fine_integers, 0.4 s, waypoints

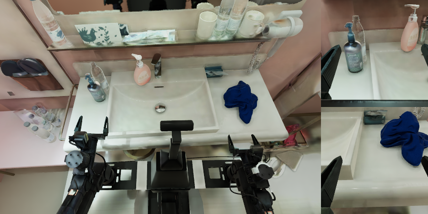R 123 -324 128, 100 3 -4, 3 -100 2, 101. L 173 328 235, 98 -5 17, -5 -100 -1, 101. Camera -152 41 879, 51 1 -86, -1 -100 -1
12276,-32369,12793,-22552,-563,-21697,10100,17304,32751,23548,20022,-647,23775,10100

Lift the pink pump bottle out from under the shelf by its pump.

12278,-32399,12793,-22569,-530,-21713,10100,30094,26390,22810,21121,-2175,21209,8586
